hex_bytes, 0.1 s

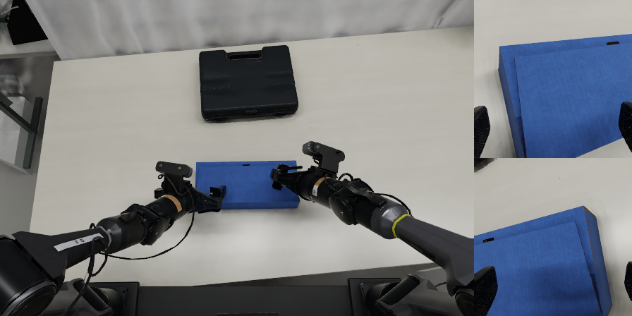R 122 767 274, -32 82 47, 91 41 -10, 99. L -96 785 258, 40 74 55, 92 -32 -24, 99. Camera 868, -2 92 39, 100 2 0

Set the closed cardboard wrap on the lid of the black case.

7B980281585D82F7100007CB7EF84B7FC8007F0000
